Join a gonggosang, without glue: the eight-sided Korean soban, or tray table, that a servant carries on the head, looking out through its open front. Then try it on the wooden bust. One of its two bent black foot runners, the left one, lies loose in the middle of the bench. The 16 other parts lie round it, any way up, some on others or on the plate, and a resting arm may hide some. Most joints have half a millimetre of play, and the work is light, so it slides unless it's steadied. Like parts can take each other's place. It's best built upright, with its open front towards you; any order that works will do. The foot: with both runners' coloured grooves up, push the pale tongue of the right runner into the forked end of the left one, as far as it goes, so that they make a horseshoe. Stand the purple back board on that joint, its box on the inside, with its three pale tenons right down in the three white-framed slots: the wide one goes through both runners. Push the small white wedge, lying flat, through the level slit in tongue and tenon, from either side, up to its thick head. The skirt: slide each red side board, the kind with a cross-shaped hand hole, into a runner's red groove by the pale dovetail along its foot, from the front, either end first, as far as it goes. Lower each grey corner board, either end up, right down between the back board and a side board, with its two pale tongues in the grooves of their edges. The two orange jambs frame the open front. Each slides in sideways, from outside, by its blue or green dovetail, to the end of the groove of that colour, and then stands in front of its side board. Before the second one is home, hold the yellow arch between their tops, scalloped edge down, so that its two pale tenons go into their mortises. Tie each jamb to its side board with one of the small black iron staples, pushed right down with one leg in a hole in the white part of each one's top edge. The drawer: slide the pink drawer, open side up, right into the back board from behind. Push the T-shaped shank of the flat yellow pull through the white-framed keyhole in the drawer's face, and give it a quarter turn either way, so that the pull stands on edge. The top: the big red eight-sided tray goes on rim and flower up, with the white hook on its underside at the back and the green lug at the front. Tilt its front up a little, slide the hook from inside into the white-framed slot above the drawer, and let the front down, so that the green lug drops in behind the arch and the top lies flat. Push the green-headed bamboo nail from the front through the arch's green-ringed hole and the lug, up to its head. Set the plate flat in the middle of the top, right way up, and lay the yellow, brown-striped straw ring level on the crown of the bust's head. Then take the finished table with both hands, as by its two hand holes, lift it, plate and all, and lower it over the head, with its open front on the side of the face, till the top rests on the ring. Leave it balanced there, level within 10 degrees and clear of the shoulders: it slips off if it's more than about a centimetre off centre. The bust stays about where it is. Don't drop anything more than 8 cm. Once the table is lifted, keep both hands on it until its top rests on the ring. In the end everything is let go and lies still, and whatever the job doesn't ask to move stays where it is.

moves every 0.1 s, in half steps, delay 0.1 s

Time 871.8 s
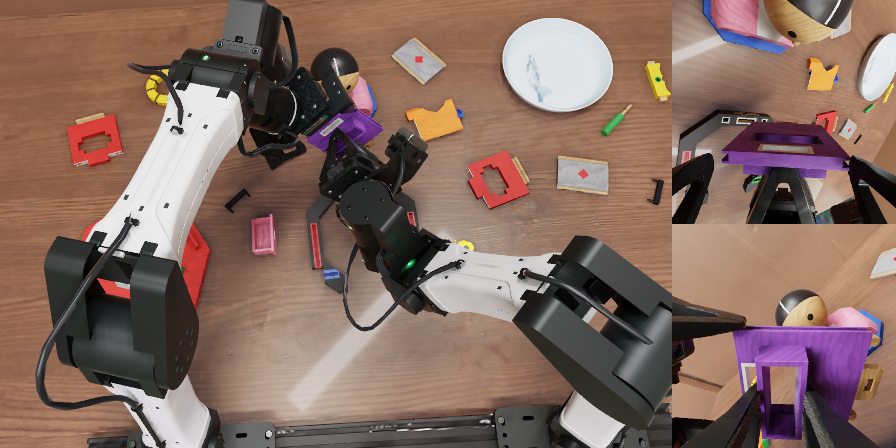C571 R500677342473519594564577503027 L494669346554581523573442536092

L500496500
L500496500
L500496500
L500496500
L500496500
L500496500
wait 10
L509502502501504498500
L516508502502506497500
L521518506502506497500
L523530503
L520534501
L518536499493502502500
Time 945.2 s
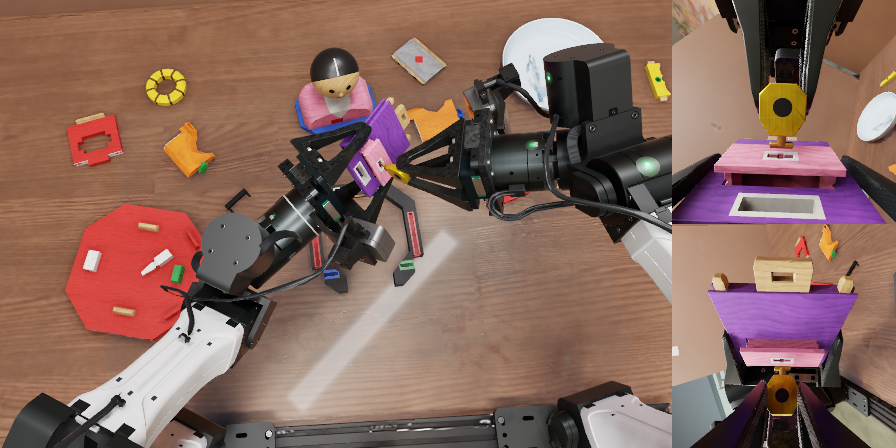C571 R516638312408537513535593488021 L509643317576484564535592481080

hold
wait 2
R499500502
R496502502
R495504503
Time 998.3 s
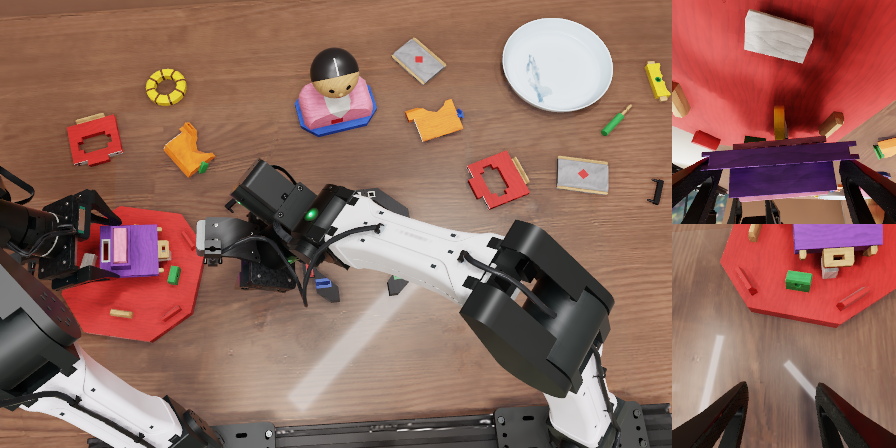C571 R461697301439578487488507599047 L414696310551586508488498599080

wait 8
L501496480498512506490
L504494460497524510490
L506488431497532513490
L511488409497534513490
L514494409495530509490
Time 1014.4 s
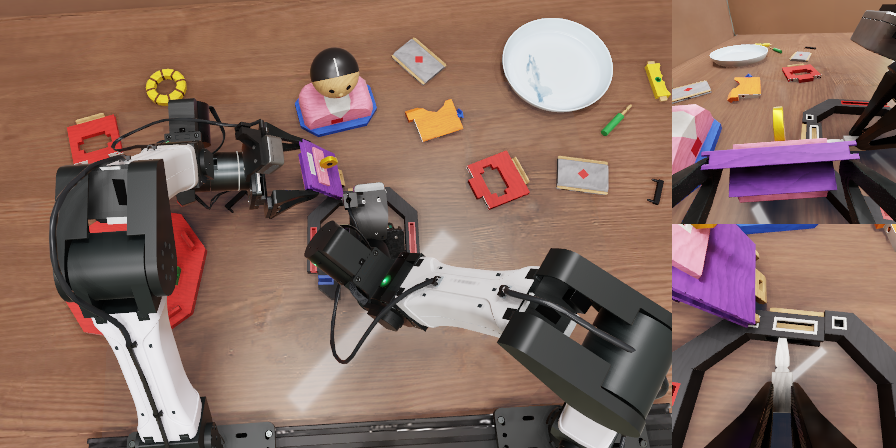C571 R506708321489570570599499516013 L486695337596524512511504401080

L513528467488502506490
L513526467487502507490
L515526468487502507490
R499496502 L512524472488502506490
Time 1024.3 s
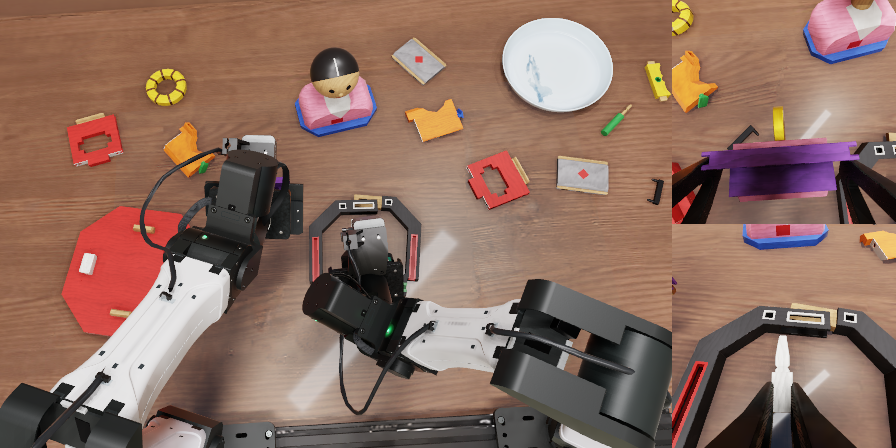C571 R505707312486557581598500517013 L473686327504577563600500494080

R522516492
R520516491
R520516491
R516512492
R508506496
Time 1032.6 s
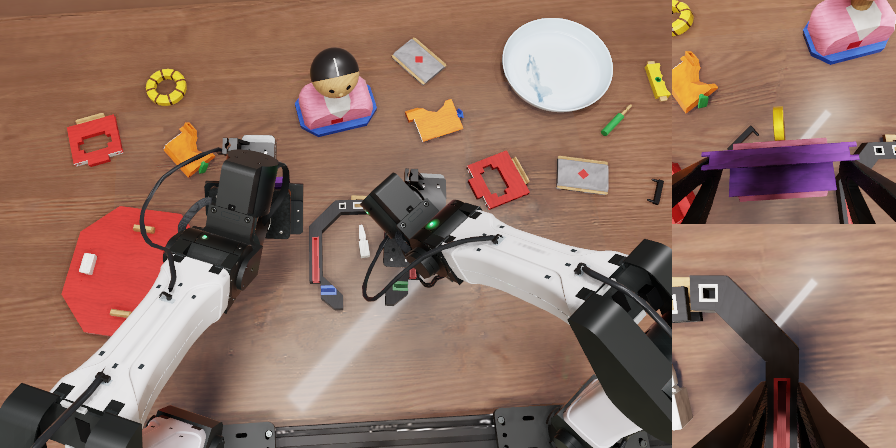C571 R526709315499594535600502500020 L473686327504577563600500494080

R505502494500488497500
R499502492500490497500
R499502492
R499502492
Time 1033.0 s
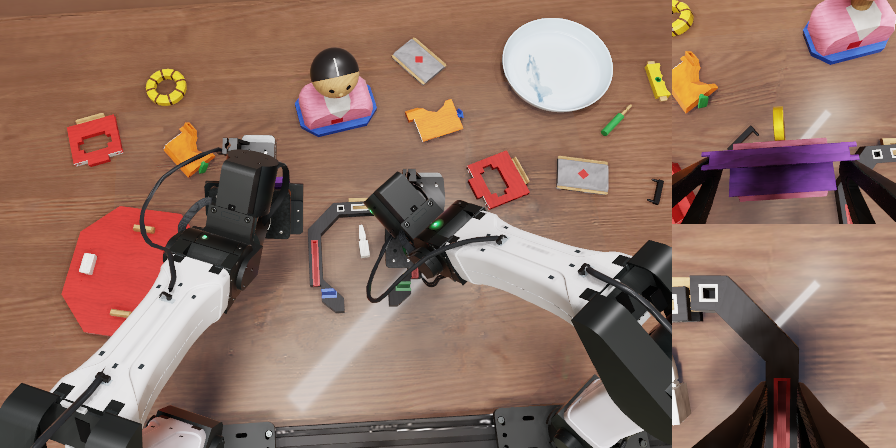C571 R526709316496594535600502506020 L473686327504577563600500494080

R502502491
R502502491
R502502491
R502502491
R502502491
R503502492
R502500497498500499514
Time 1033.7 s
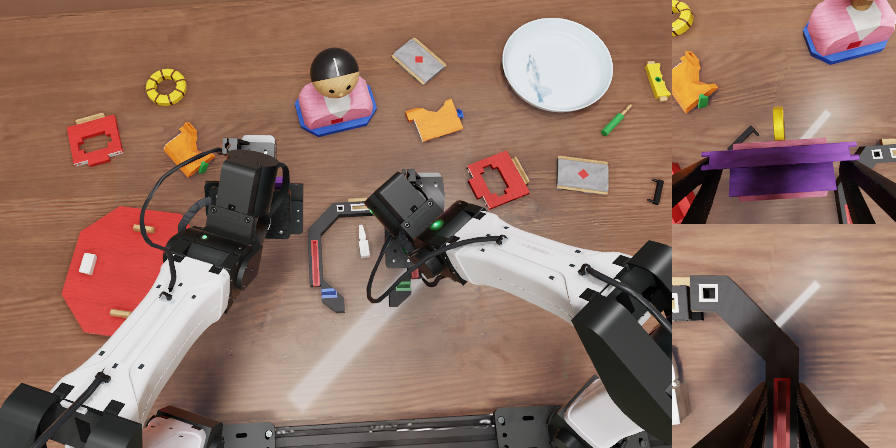C571 R526709316496593535600502507020 L473686327504577563600500494080

R503500502
R500496503500502500496
R500494503500500500490
R496492502502500501495
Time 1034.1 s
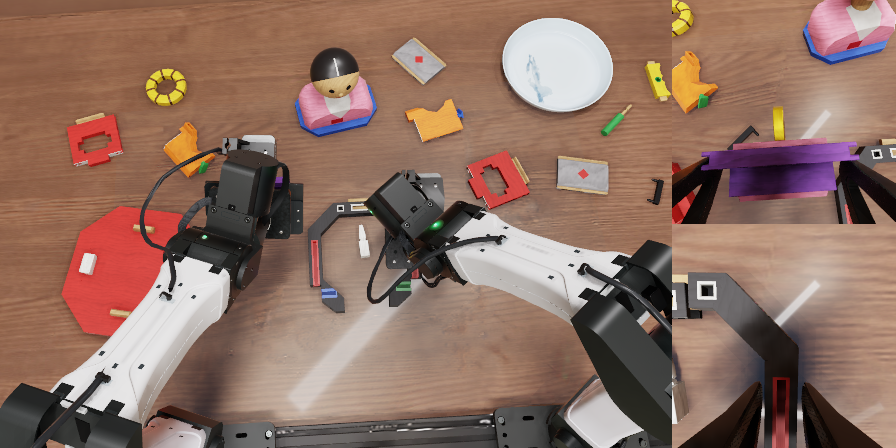C571 R526709315496594535600501507026 L473686327504577563600500494080

R490492500
R490492500
R489492501
R492492504
R492492504
R492492504
R492492504
R492492504
R491492505
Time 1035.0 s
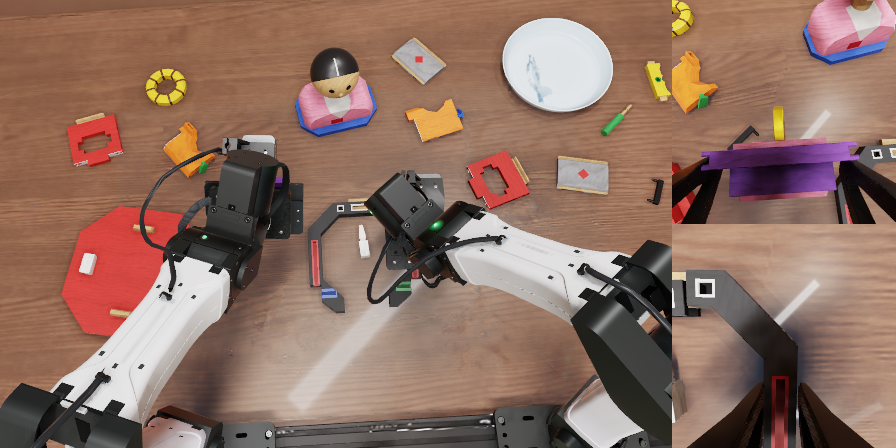C571 R526709315497594534600501507023 L473686327504577563600500494080

R491492508
R492492507
R496494505
R498496503
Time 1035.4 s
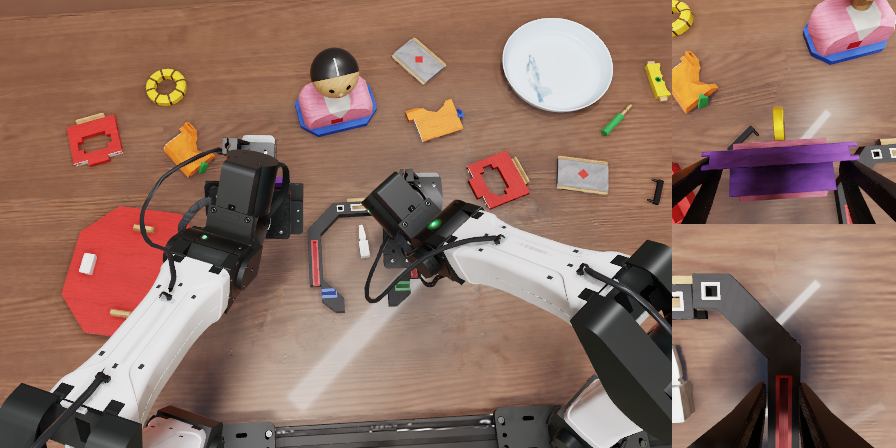C571 R525709315496594535600502507023 L473686327504577563600500494080

hold
hold
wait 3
R500500500500500500518
R501500498500500500518
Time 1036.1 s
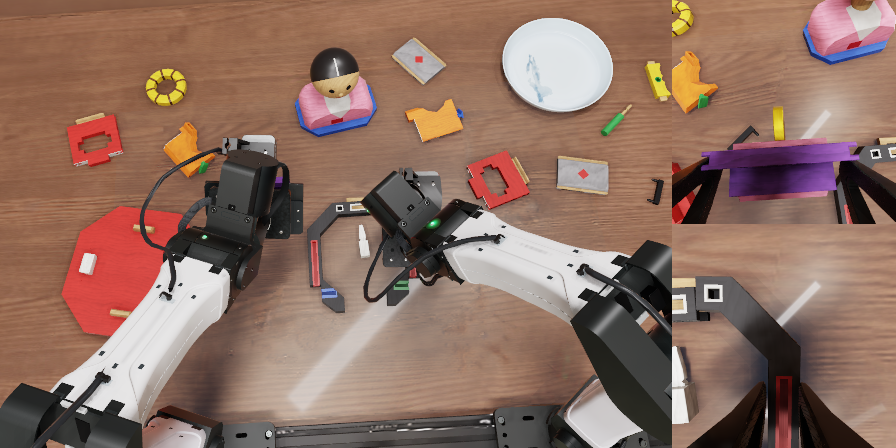C571 R525708316496593535600502507027 L473686327504577563600500494080

R501500498500500500509
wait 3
R499490502502500501500
R498478503505500504500
R496474502
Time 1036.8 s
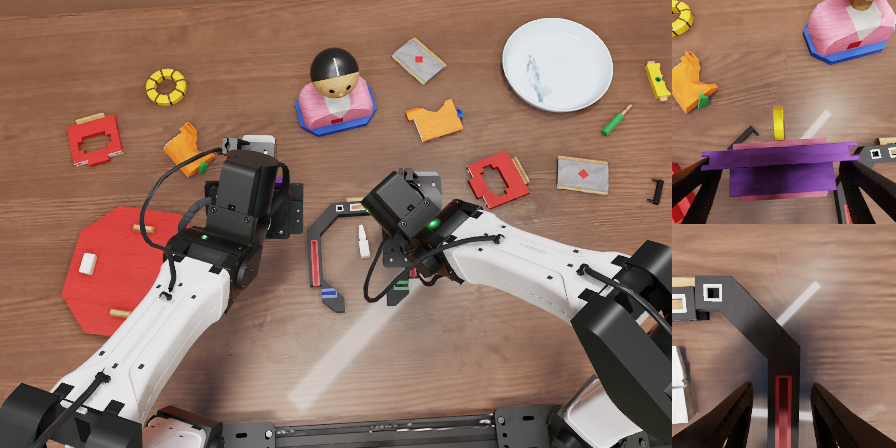C571 R525708316496594535600501507040 L473686327504577563600500494080

R496470502505500504500
R494466501505500507500
R493462502505500507500
R493456499505500507500
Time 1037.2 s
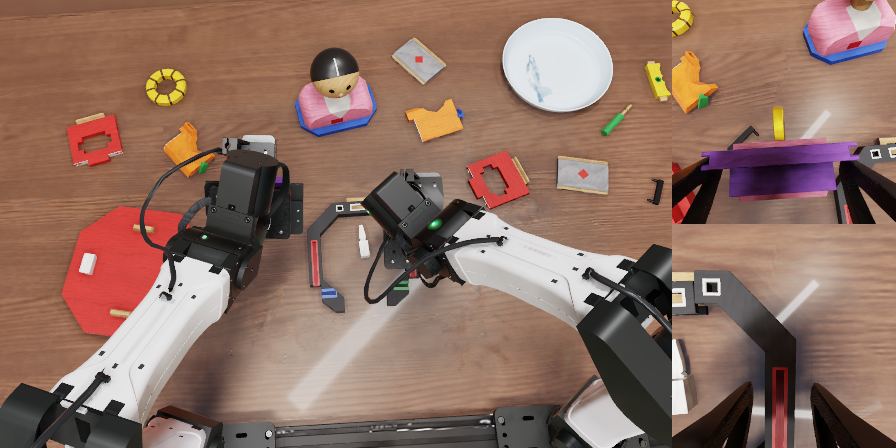C571 R526707315497594535600501507040 L473686327504577563600500494080

R492454497505500507500
R495448506508490506500
R499444514509480505500
R496440518509464505500
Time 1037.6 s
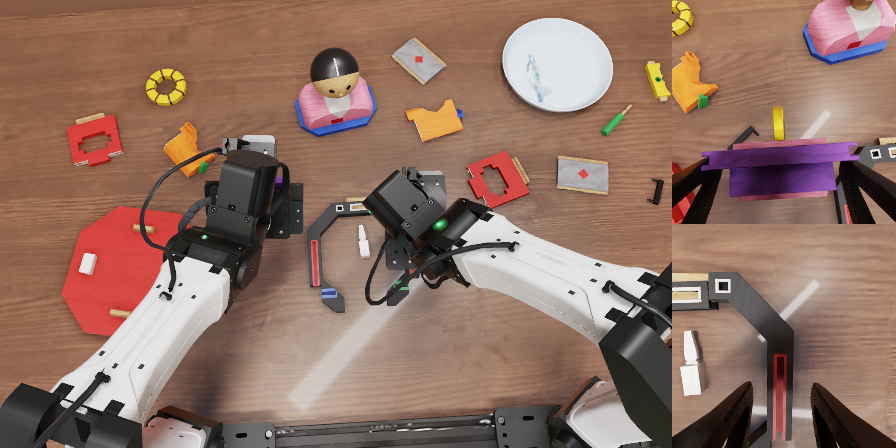C571 R526702314496593535600501508040 L473686327504577563600500494080

R490438515508450503500
R488444516508444503500
R482448516506440505500
R481464521505438504500
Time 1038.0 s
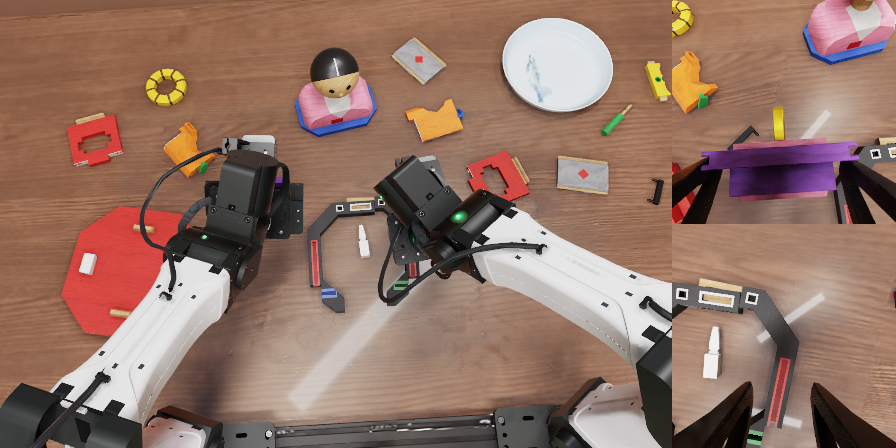C571 R525695316489592537596501528040 L473686327504577563600500494080

R477476525505438504500
R476482527505436504500
R475486529505436504500
R476494527504436501500
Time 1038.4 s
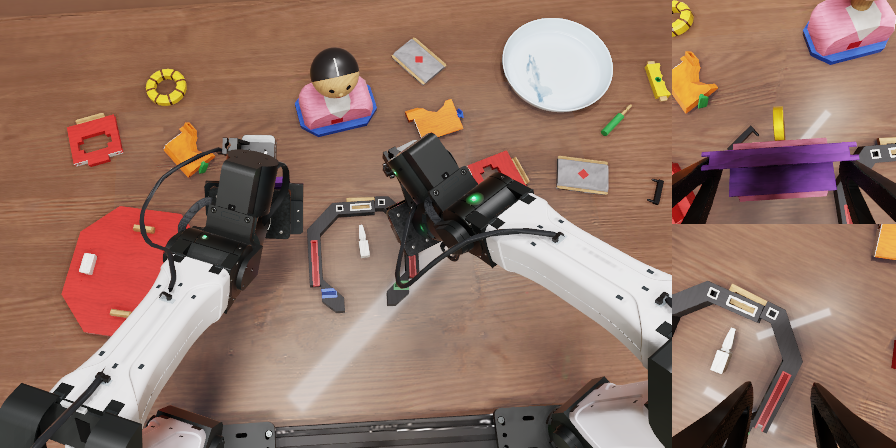C571 R523692320480592535587500550040 L473686327504577563600500494080

R474500526503436502500
R473502527505436504500
R474504530505436504500
R476508524502434504500
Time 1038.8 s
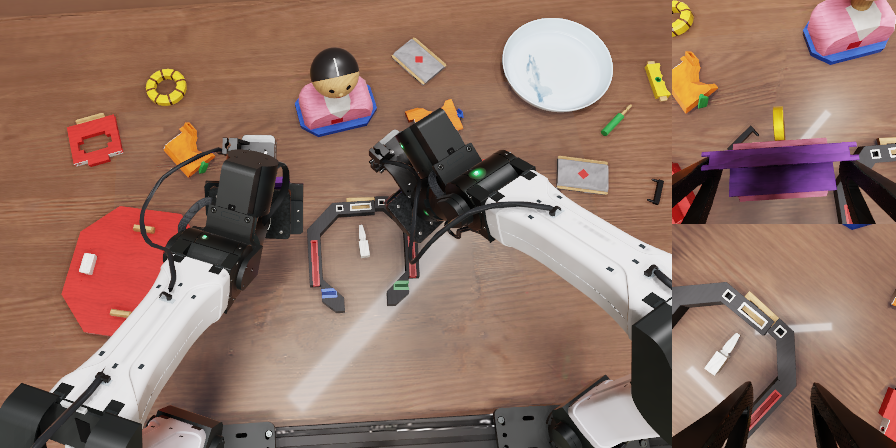C571 R521692325471592528568499574040 L473686327504577563600500494080

R479512519502434504500
R479514517502436504500
R479516517502436507500
R478514518502436507500
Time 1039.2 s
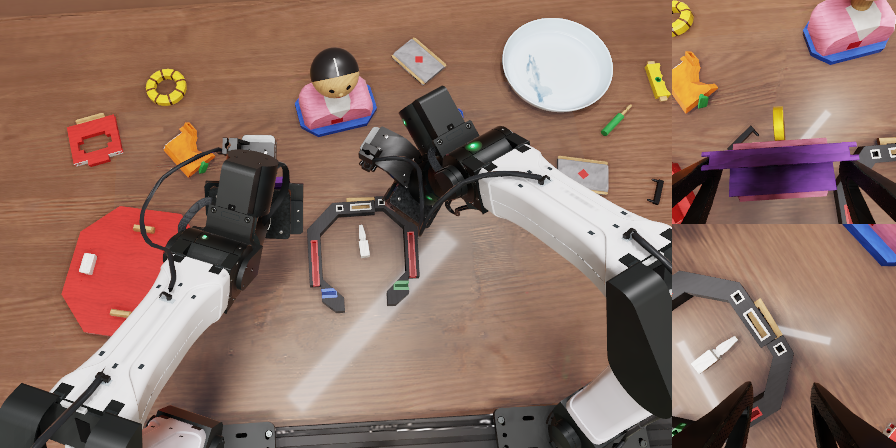C571 R518695330465592519544498590040 L473686327504577563600500494080

R479514517502436507500
R478512515504436508500
R479512514505436509500
R483510512504444511500
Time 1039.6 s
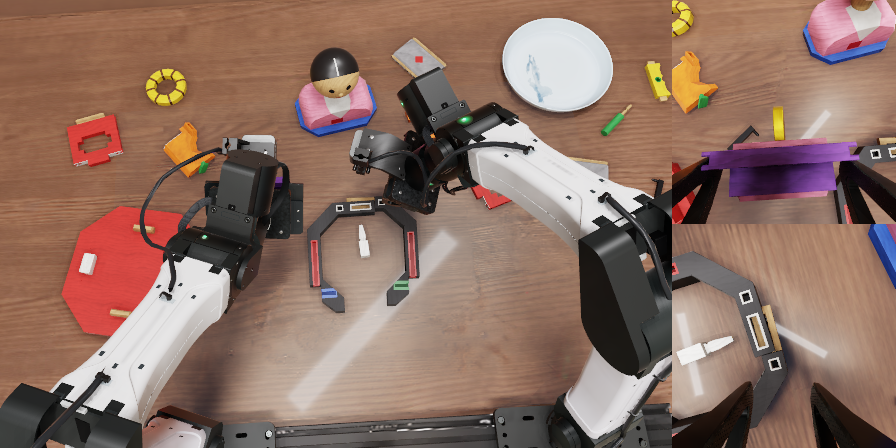C571 R516697333462592510521498598040 L473686327504577563600500494080

R487506507504452511500
R487508497500468510500
R485508490498478509500
R486512486494488508500
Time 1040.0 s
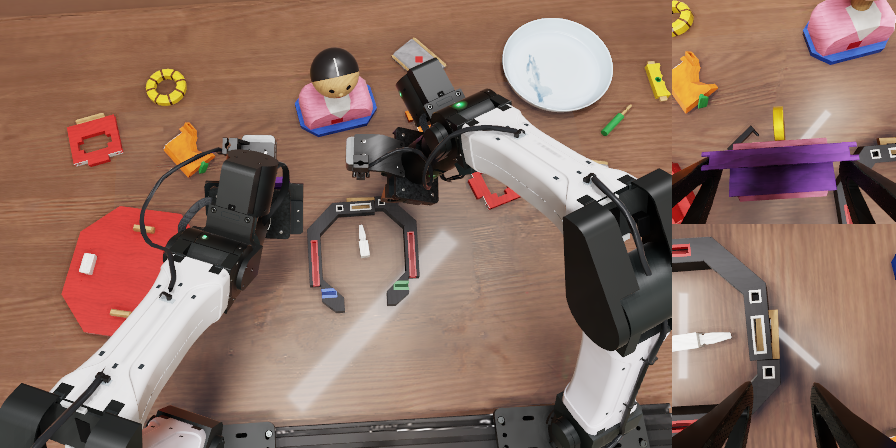C571 R514700334459591502498497600040 L473686327504577563600500494080

R484512485492492507500
R487514484492494507500
R484514482492494507500
R483514479492494507500
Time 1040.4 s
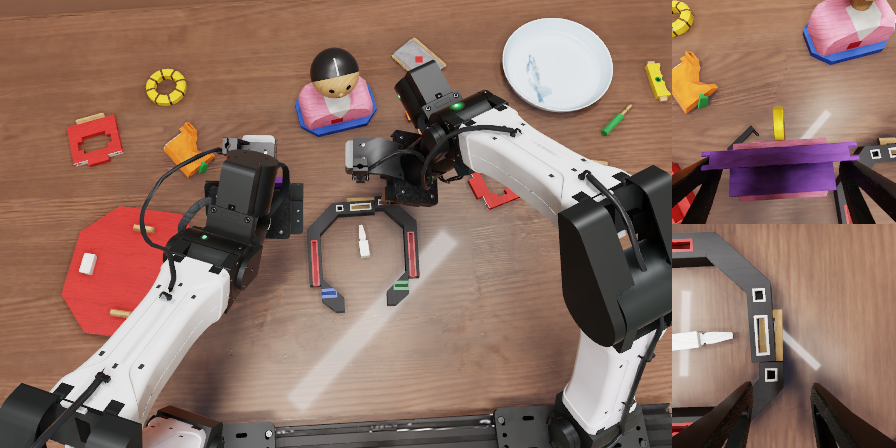C571 R514701334459591501496498600040 L473686327504577563600500494080

R487514482492494507500
R490512484492496507500
R491512485492496507500
R491510485492496507500
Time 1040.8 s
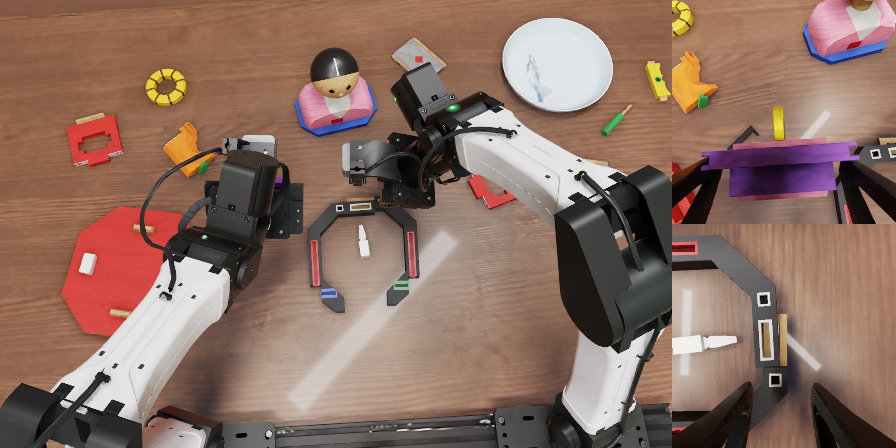C571 R513701333459591500495498600040 L473686327504577563600500494080

R491510485492496507500
R493510487492496507500
R493508489493498505500
R496506492
R499504494
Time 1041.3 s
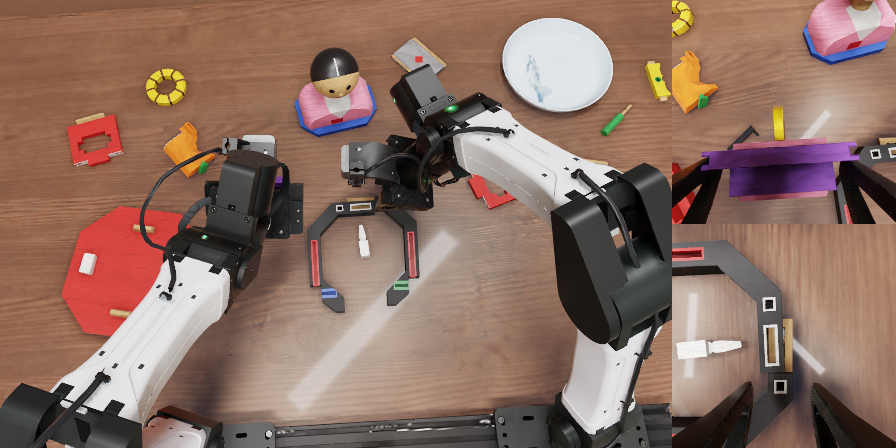C571 R512702332457590497494500600040 L473686327504577563600500494080

R501504496
R502504497
R502506497
R502506497
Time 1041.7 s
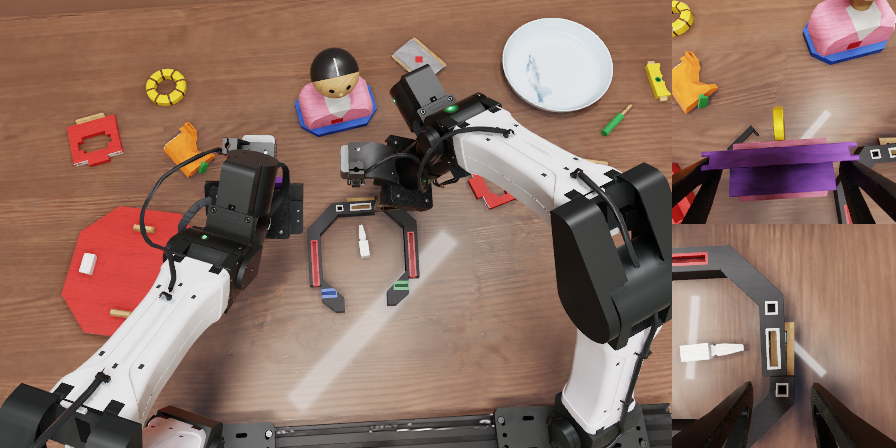C571 R512702332456590497494501600040 L473686327504577563600500494080

R502504497
hold
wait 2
R493510499501496498500
R486516499
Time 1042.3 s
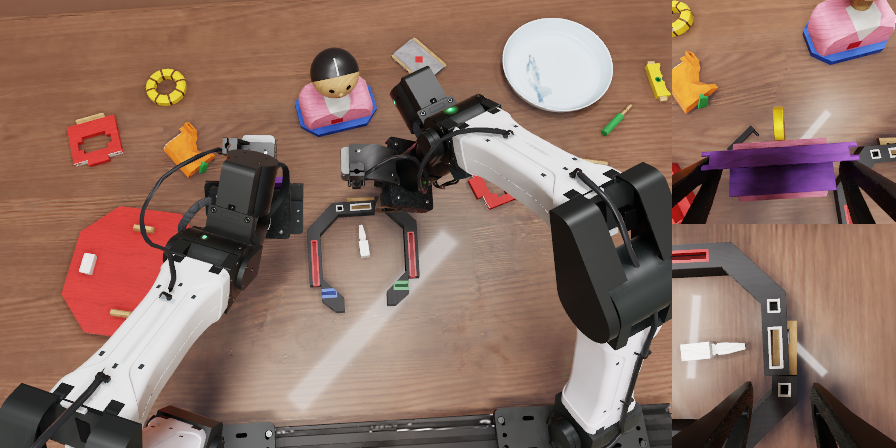C571 R512703331457590496494501600040 L473686327504577563600500494080

R481522498500494500500
R486514499
R492510501
R490508503
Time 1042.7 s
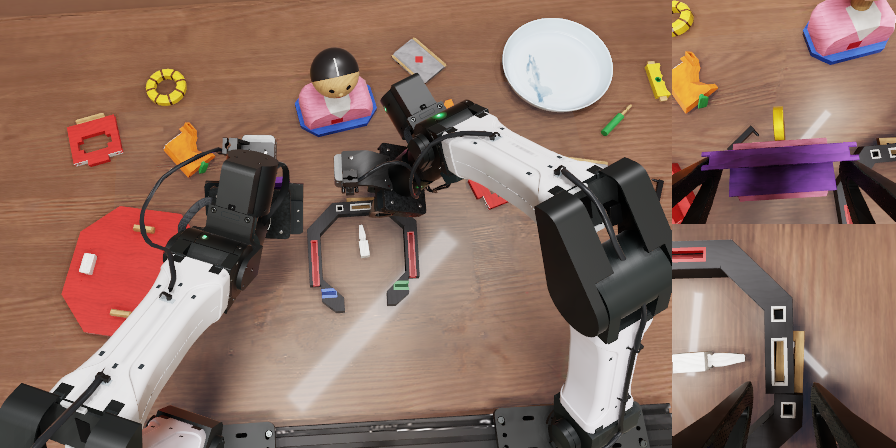C571 R509706331457590494491502600040 L473686327504577563600500494080

R489510501
R491512498
R492514497
R491512498
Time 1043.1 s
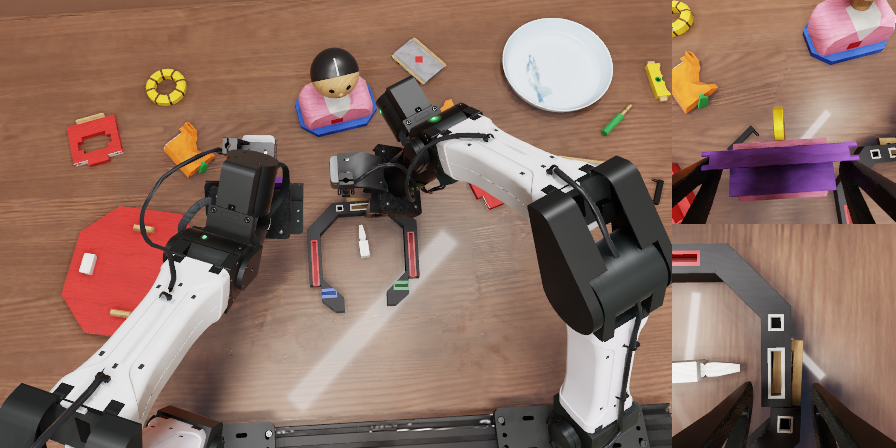C571 R508708331457590495490501599040 L473686327504577563600500494080

R494510498
R498506499
hold
hold
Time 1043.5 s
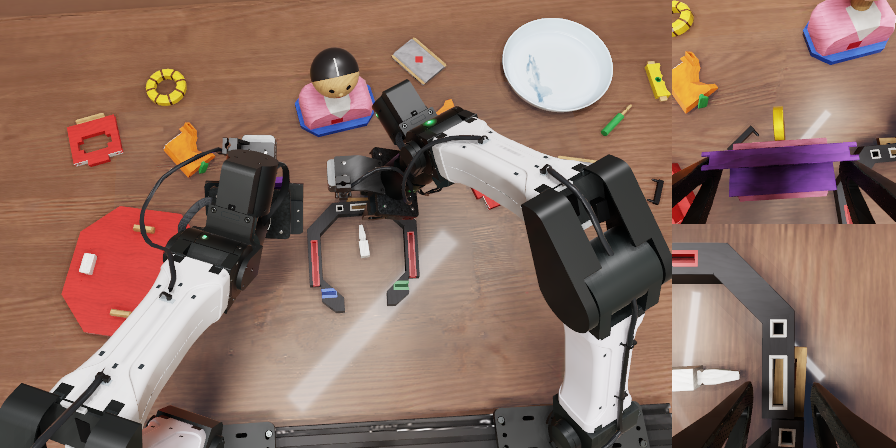C571 R507709330457590495489501599040 L473686327504577563600500494080

hold
R502500501498504499487
R502500501498504499487
R502500501500502500493
hold
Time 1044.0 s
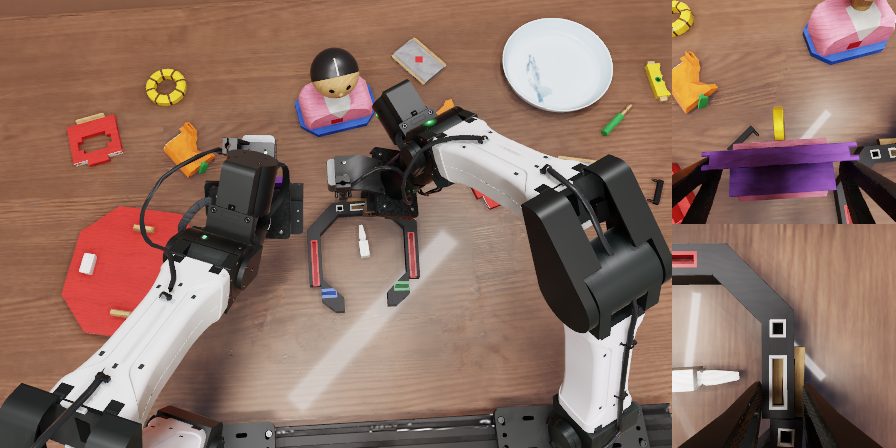C571 R507709331457590495490501599028 L473686327504577563600500494080

hold
hold
R502500501501500498494
R500500500501500498494
hold
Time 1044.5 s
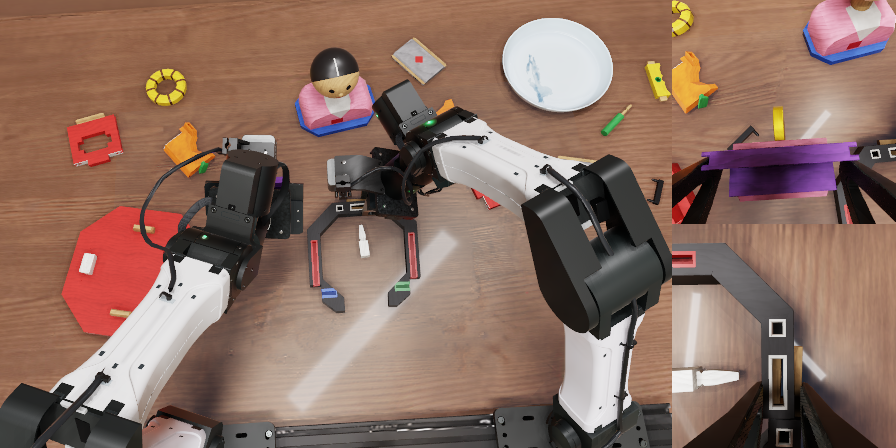C571 R507709331457590495490501600024 L473686327504577563600500494080

hold
hold
hold
R498498499500500500493
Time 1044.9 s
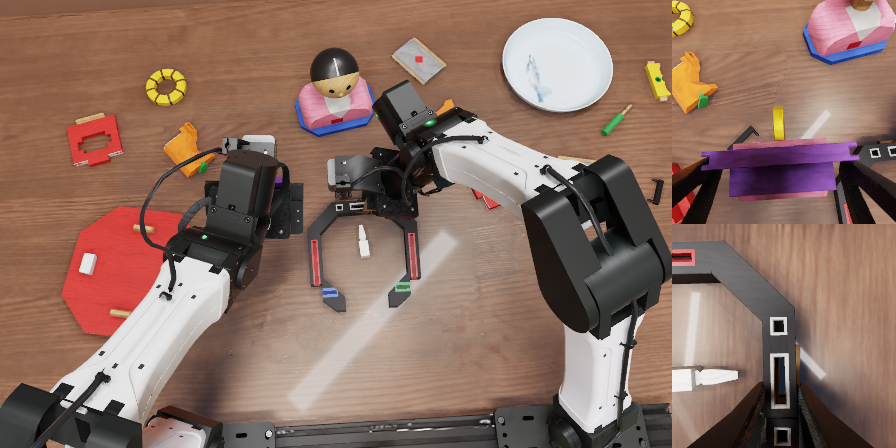C571 R507709331457590495491501600023 L473686327504577563600500494080

R500498500500500500493
R500498500500500500495
hold
hold
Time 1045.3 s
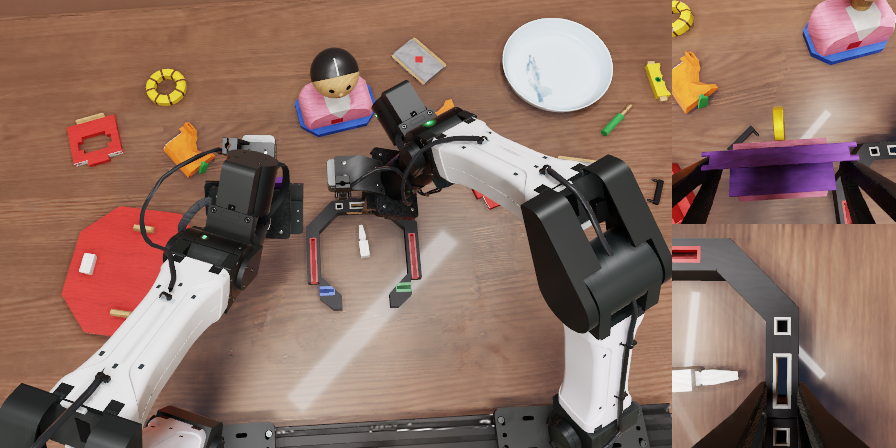C571 R507709331457590495490501600021 L473686327504577563600500494080

R500498500500500500506
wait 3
R499498502
R499496502
R500496513
R501496524500498500500
R500496536502496501500
R496496543503494502500
R497498546505492504500
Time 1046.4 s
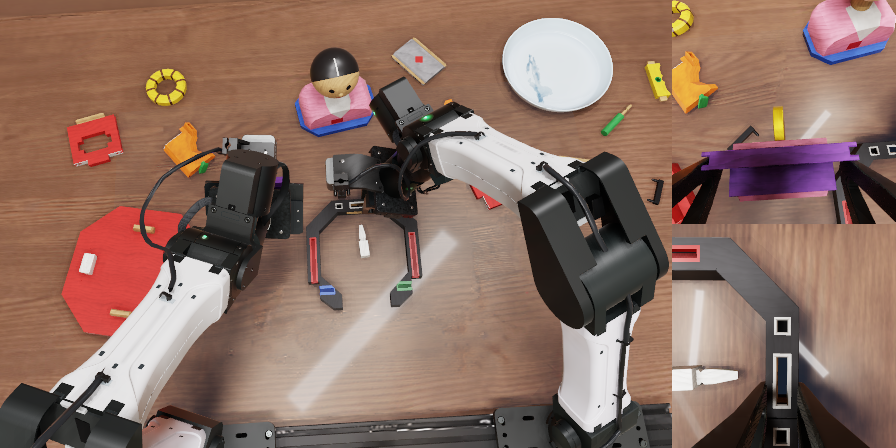C571 R507709331459591493490503599021 L473686327504577563600500494080

R500496546506492502500
R500496541506494502500
R502498540506494502500
R502498540506494502500
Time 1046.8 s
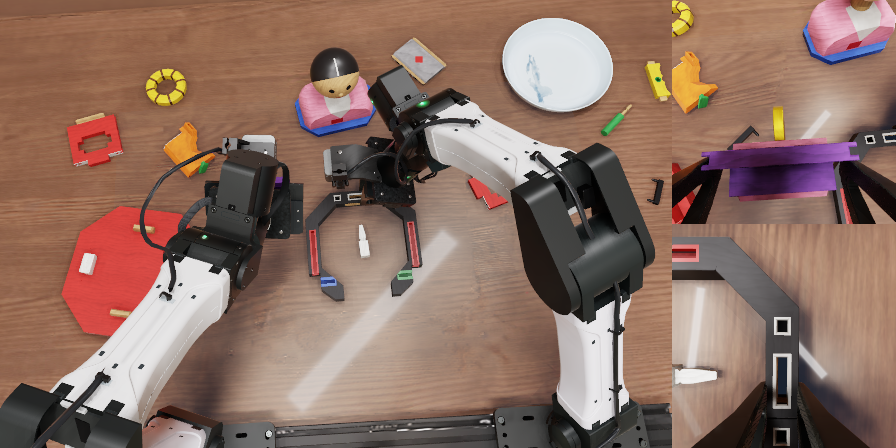C571 R506709335459591491487503599021 L473686327504577563600500494080

R503498541506494502500
R504498537506496502500
R504500531506498502500
R504500527506498502500
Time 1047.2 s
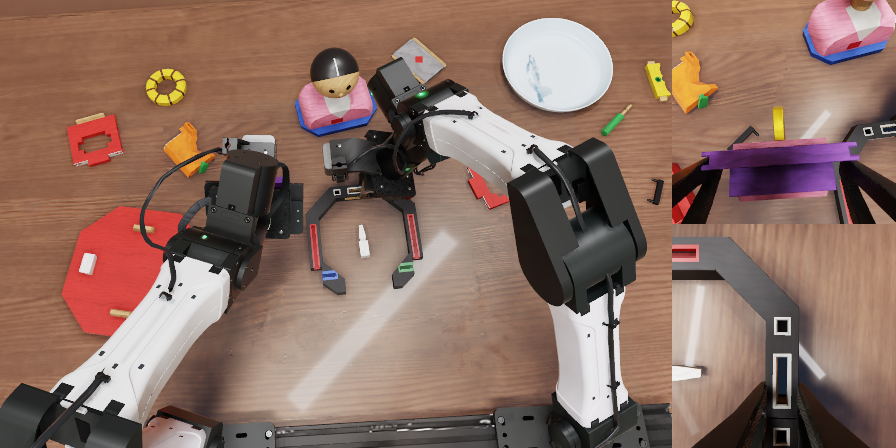C571 R506709337459591491485503599021 L473686327504577563600500494080

R504500524
R504500524
R504500524
R505500519
R503500512
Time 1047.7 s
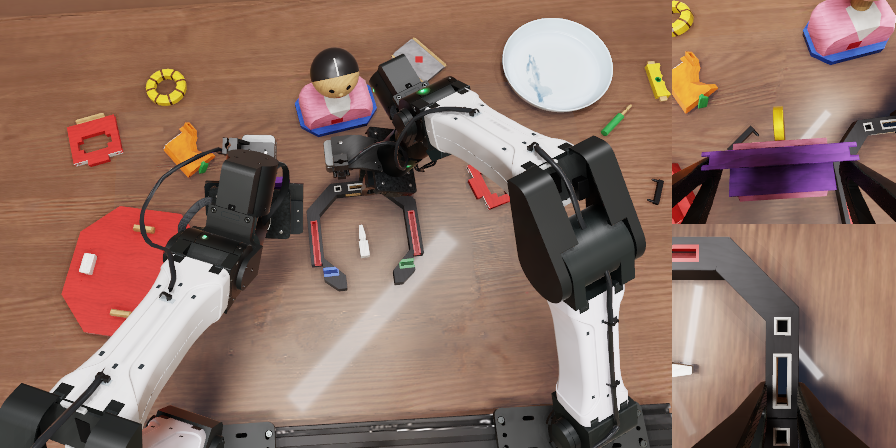C571 R507709339458591492484502599021 L473686327504577563600500494080

R499500507
R499500504
hold
hold
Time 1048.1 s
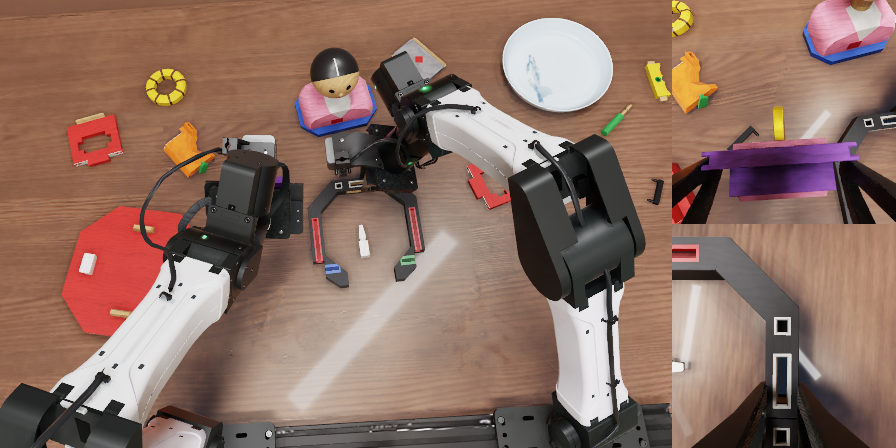C571 R507709340458591492484501599021 L473686327504577563600500494080

hold
R499500502500500500524
R500500500500500500524
R500500500500500500513
R498496499
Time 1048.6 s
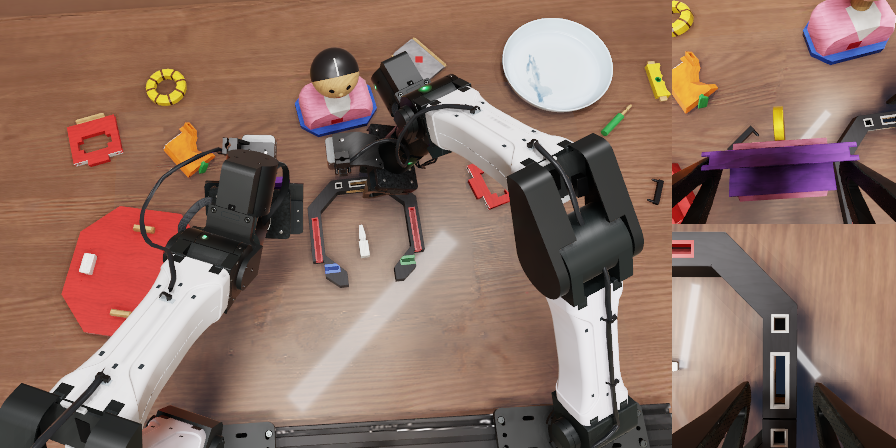C571 R507710340459591492484501599043 L473686327504577563600500494080

R497496498
R497496498
R500476500502500504500
R502458504505500504500
R506448505505500504500
R509436505506500505500
R511424509508498506500
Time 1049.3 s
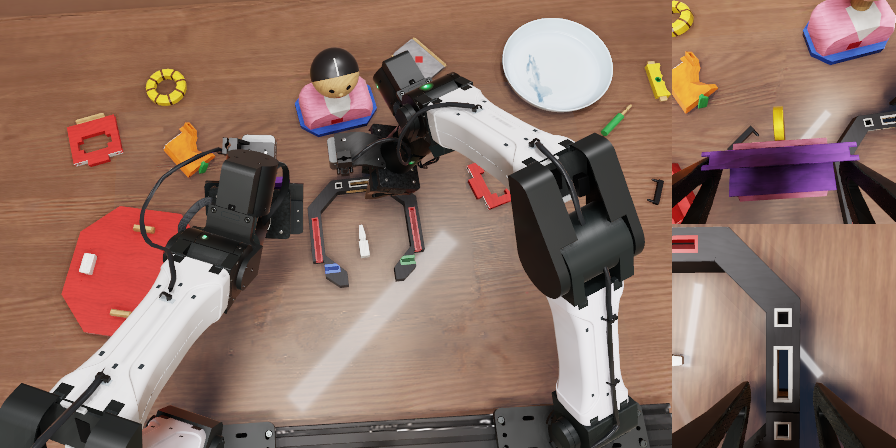C571 R508710340459591491484502599043 L473686327504577564600500494080

R511416509509498507500
R518432499516498512516 L524492509500498500490
R527450486519496521516 L547486515
R541464471520496523508 L568476524500494500490
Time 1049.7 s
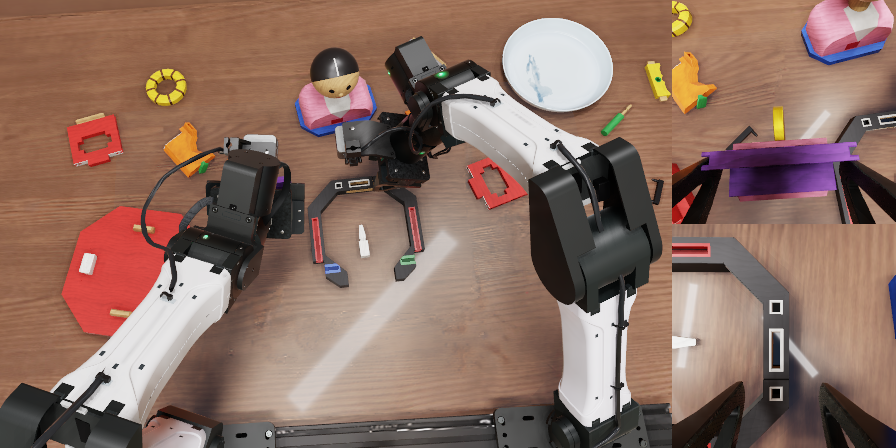C571 R511702342457590496485497599055 L475686327505577564600500493080

R551476464519496525500 L573476527500490500490
R543478465515494522500 L557480525500488500490
R545478462516494525500 L554482525500486500490
R547480463519492528500 L558482526500486500490
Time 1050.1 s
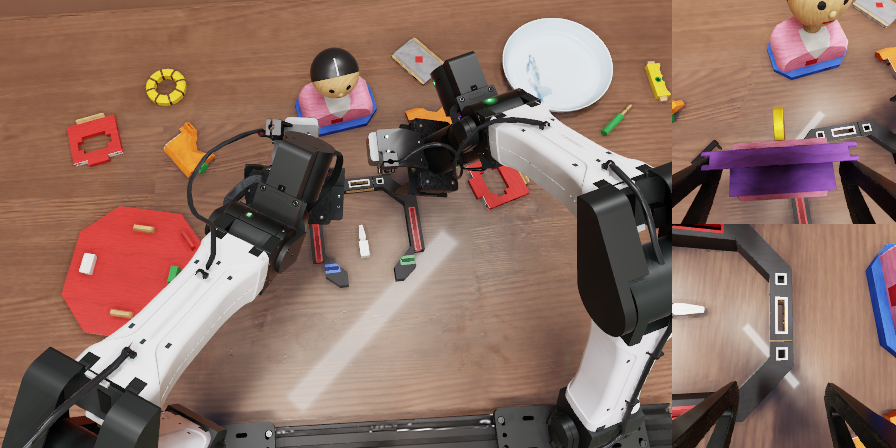C571 R519700340449586506486485598059 L487682330506577564600499492080

R545482462516492525500 L557486525500488500490
R545484462519492525500 L560488524500488500490
R545486459522490527500 L561494526502486501490
R541488458519492525500 L560496524502488501490
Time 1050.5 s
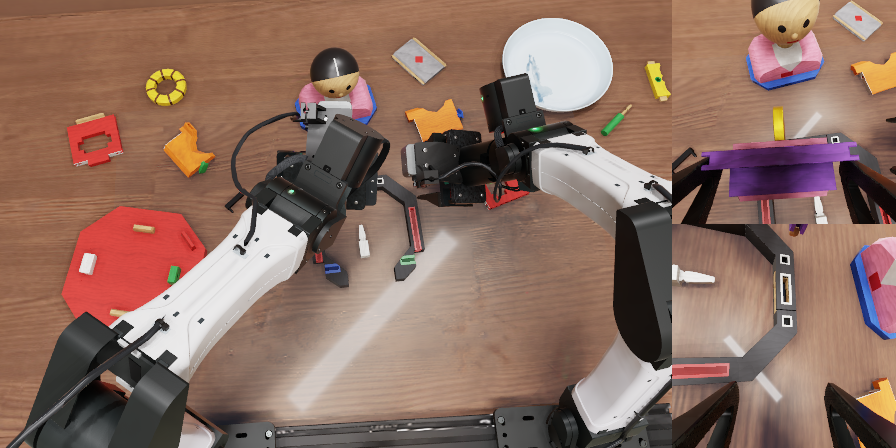C571 R529700338438577517489470595059 L499678334505577563600498495080

R544490458520490529500 L551506523503488500490
R541490458522490530500 L540512524503488500490
R532492459517490526500 L529514521503488500490
R520494459516490525500 L513524510500490503490
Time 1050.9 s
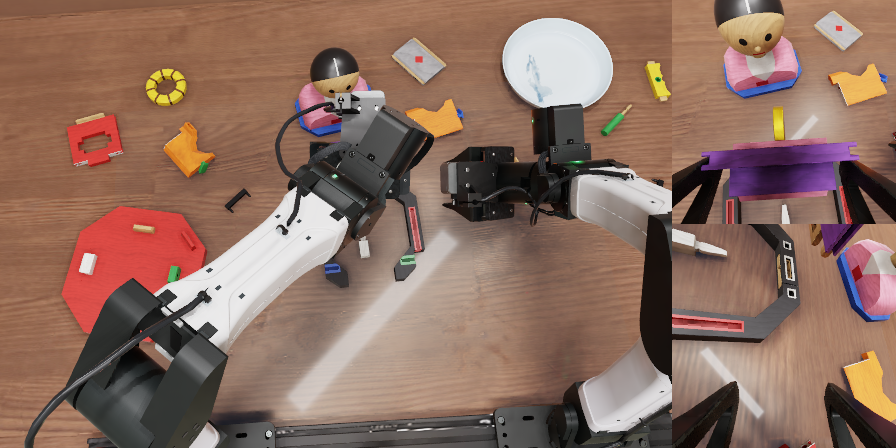C571 R539701335429566525493458590059 L508678337504577564600497497080

R511494463516490525500 L499528502498492506490
R511500463511492524500 L493530499497494508490
R509502463507492521500 L492532497495496509490
R502504466502492517500 L492532497495496506490
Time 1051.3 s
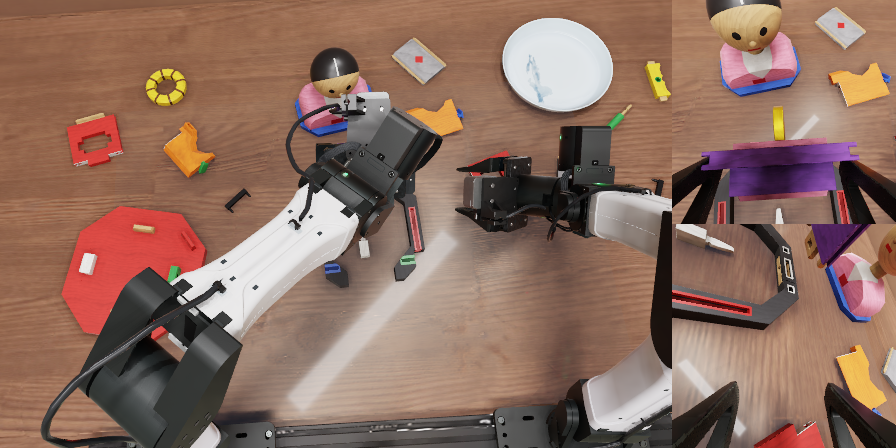C571 R544701333423556531496448585059 L509680338503577563600497499080

R498504470502492514500 L492528497495496506490
R497500478502494514500 L494526495497496508490
R499498482502494514500 L492524497497496508490
R501498483502496514500 L492524497497496508490
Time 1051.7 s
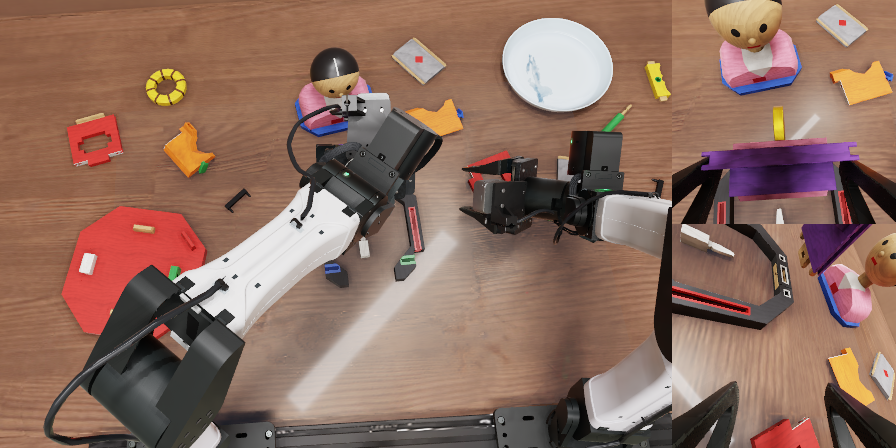C571 R545700333420550532497443582059 L509681338502577563600498499080

R500498484503496512500 L494524495498496506490
R496500479500496510500 L495520496496496505490
R493506474494496508500 L495514496
R493510474492496507500 L495510496
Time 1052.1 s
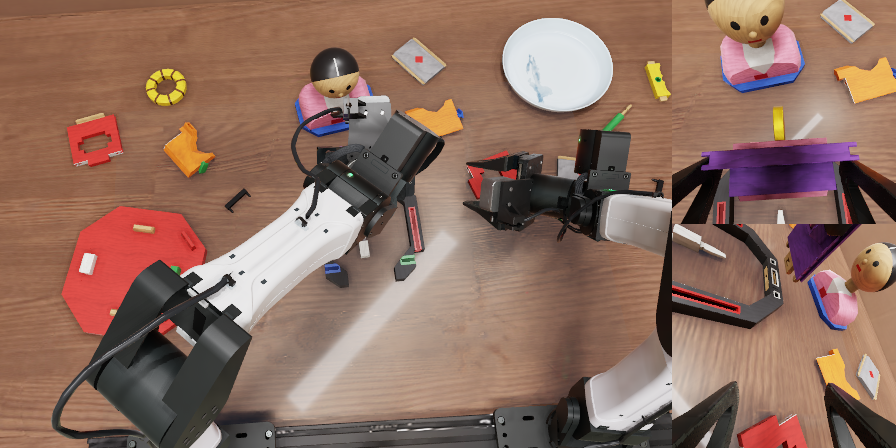C571 R546698335418546534499439579059 L509683338500578563600500500080

R493510474492498507500 L497504498
R494510475492498507500 L497502498
R494510475492498507500
R495508481493498505500
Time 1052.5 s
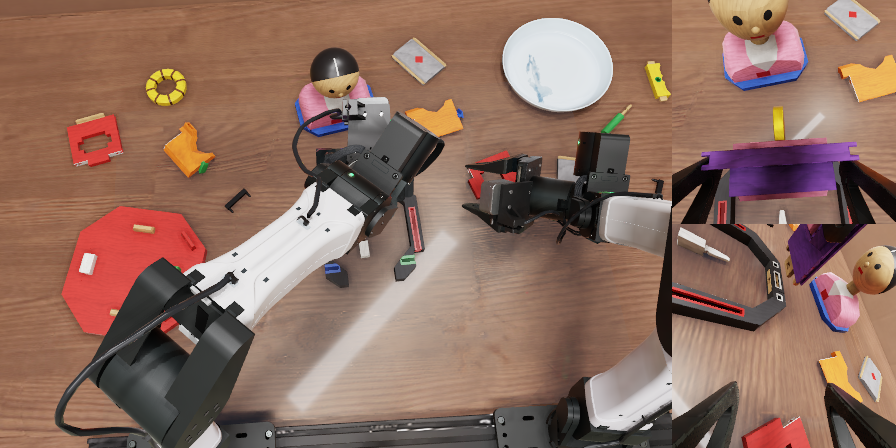C571 R546699333417545533499440580059 L508683338499578562600500501080

R497504488495498503500
R498504493
R500502497
hold
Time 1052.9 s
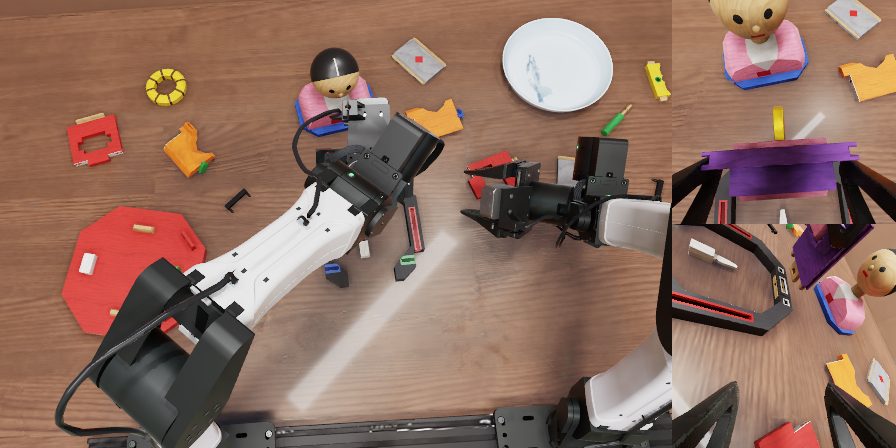C571 R545699332416545531499441581059 L508684337499579562600500501080

hold
hold
L500506500
L500510500
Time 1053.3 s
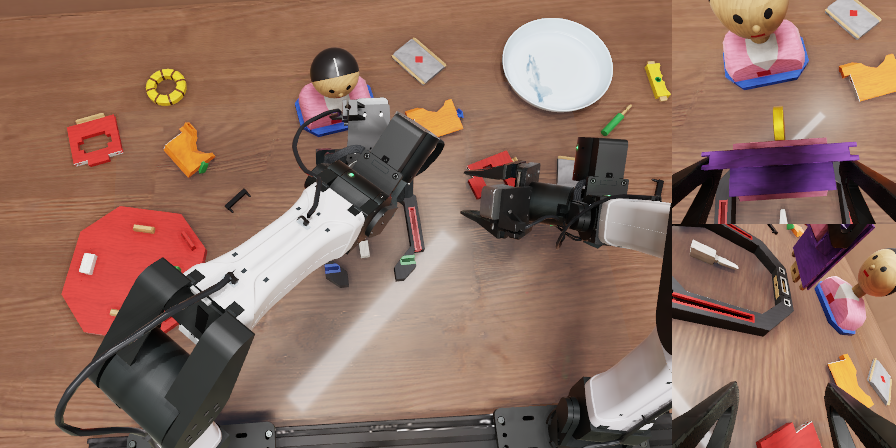C571 R545699331416545531499442582059 L508684337499579562600501501080

L500516500500502500490
L500520500
L497522500
L497520500
L497514500
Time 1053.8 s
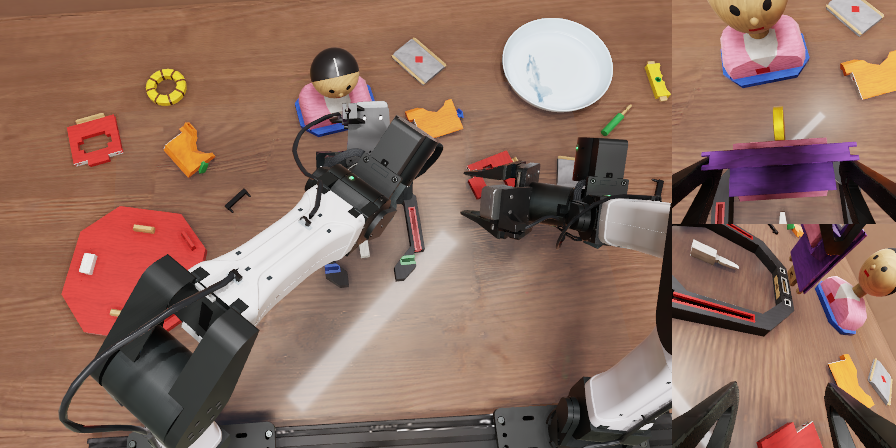C571 R545699331416545531499442582059 L508686337499579562600500501080

L499510502
L499506502
L499506502
L499506502
L499506502
